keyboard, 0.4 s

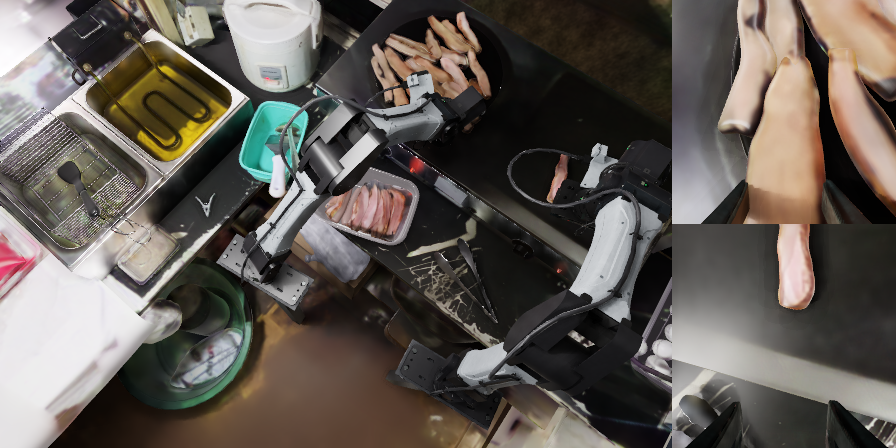R 456 771 304, 13 93 34, 93 0 -36, 41. L 168 865 589, -26 64 72, 95 5 30, 34. Camera 1007, 0 94 33, 100 0 0

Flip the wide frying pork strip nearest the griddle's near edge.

L> a20 r29 w8 k7 e17 j28 x4
